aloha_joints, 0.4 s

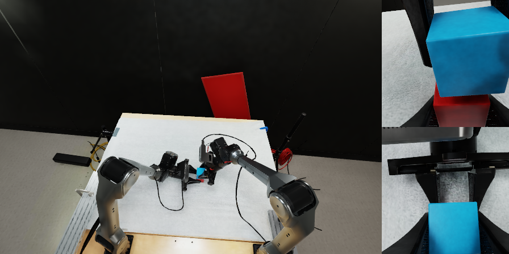R joints 29 99 -61 41 -30 -71, 296 -26 72, -2 56 -83, 100 0 -2, 37. L joints -24 112 -42 -20 56 32, 301 -13 15, 1 -93 -36, -100 -1 -2, 37. Camera -121 18 880, 65 2 -76, 6 -100 3
[-0.425, 1.951, -0.735, -0.345, 0.969, 0.561, 0.37, 0.509, 1.724, -1.072, 0.718, -0.528, -1.237, 0.37]

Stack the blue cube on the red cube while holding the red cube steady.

[-0.425, 1.951, -0.735, -0.345, 0.969, 0.561, 0.25, 0.510, 1.749, -1.064, 0.685, -0.514, -1.232, 0.25]
